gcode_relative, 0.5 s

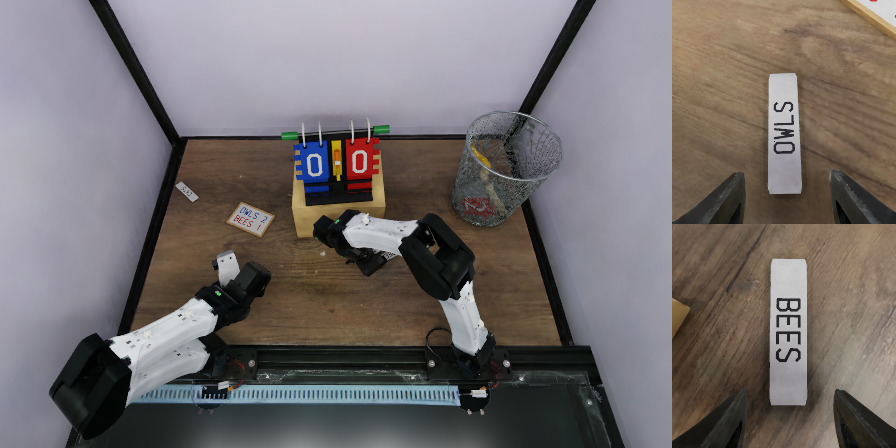R 277 -97 30, 24 -45 -86, -87 -49 1, 46. L 205 283 48, 63 29 -72, 40 -91 -2, 43. Camera -172 3 959, 52 1 -86, 0 -100 -1

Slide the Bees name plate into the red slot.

T1 G91 G1 X0.1 Y0.4 Z-8.8 A0.0 B0.0 C0.0 S46.4
T2 G91 G1 X0.0 Y0.0 Z0.0 A0.0 B0.0 C0.0 S44.2
